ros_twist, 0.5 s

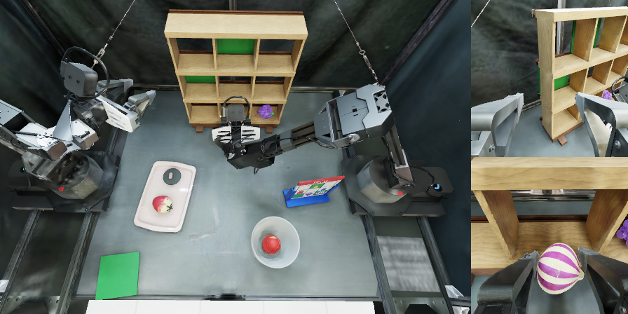R 227 -15 65, 92 3 -38, 4 -100 3, 41. L 137 219 303, 84 -50 -19, -51 -86 0, 60. Camera -259 -7 723, 46 -1 -89, 1 -100 2

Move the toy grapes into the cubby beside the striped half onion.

right_twist: {linear: {x: -0.075, y: -0.008, z: 0.002}, angular: {x: 0.00, y: 0.00, z: 0.02}}
right_gripper: {position: 0.038}
left_twist: {linear: {x: -0.001, y: -0.101, z: -0.039}, angular: {x: 0.06, y: 0.05, z: 0.16}}
left_gripper: {position: 0.061}
